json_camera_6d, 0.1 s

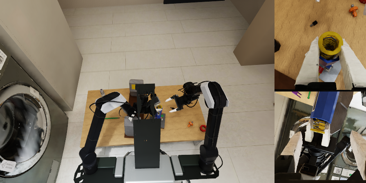R 219 99 1057, -76 41 50, 30 91 -29, 69. L 153 112 1072, 83 0 55, 35 77 -53, 30. Camera 1439, -3 -56 -83
{"right": {"position": [0.219, 0.099, 1.057], "rotation": [0.579, 0.072, 0.812, 0.299, 0.908, -0.294], "gripper": 0.069}, "left": {"position": [0.153, 0.112, 1.072], "rotation": [0.428, -0.635, -0.643, 0.349, 0.772, -0.531], "gripper": 0.030}}

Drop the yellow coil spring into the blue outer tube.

{"right": {"position": [0.219, 0.099, 1.056], "rotation": [0.579, 0.071, 0.812, 0.301, 0.907, -0.294], "gripper": 0.070}, "left": {"position": [0.153, 0.112, 1.072], "rotation": [0.427, -0.636, -0.642, 0.349, 0.771, -0.532], "gripper": 0.045}}
